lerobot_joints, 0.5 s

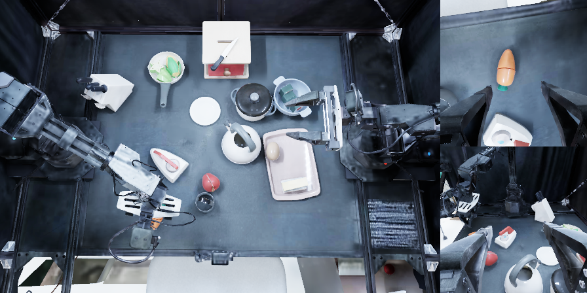R joints 0 -54 67 0 -15 -1, -4 -162 296, 0 100 -1, 100 0 2, 64. L joints -27 5 19 -14 69 73, -204 188 109, -18 16 -97, 12 98 14, 63. Camera -291 1 1058, 28 0 -96, 0 -100 0
{"right_j1.pos": 0.4, "right_j2.pos": -53.8, "right_j3.pos": 67.3, "right_j4.pos": -0.3, "right_j5.pos": -14.7, "right_j6.pos": -0.7, "right_grip.pos": 100, "left_j1.pos": -27.4, "left_j2.pos": 5.3, "left_j3.pos": 18.8, "left_j4.pos": -14.3, "left_j5.pos": 69.2, "left_j6.pos": 72.5, "left_grip.pos": 98}

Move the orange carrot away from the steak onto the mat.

{"right_j1.pos": 0.4, "right_j2.pos": -53.8, "right_j3.pos": 67.3, "right_j4.pos": -0.3, "right_j5.pos": -14.7, "right_j6.pos": -0.7, "right_grip.pos": 100, "left_j1.pos": -26.9, "left_j2.pos": 5.0, "left_j3.pos": 17.5, "left_j4.pos": -14.1, "left_j5.pos": 69.7, "left_j6.pos": 71.9, "left_grip.pos": 100}
